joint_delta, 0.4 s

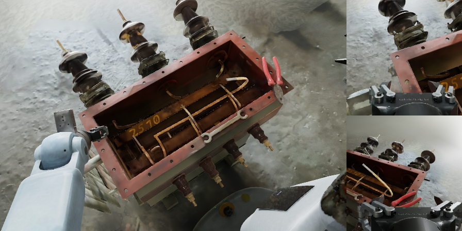R joints -159 49 144 119 79 -34 -50, 302 -435 874, 74 35 -57, 42 -91 -1, 104. L joints 92 47 -47 -101 -125 28 -2, 584 279 705, 51 -18 -84, -39 -92 -3, 79. Camera 170 220 1461, 36 -23 -90, -58 -82 -3

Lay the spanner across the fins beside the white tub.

L483593460463586511640501
